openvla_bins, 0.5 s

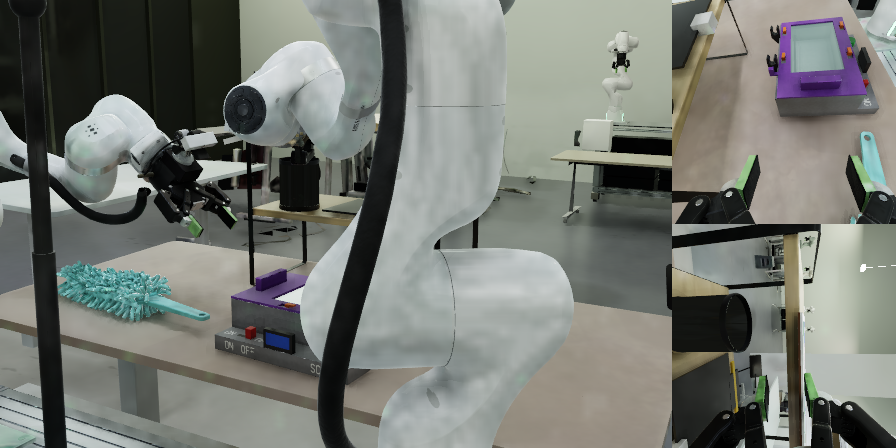R -40 -176 1377, 26 -5 96, 4 -100 -6, 40. L -215 11 1360, 66 70 -28, -54 18 -82, 86. Camera 458, 0 -98 -22

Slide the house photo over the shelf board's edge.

126 123 122 129 128 128 118 128 128 128 128 128 128 254
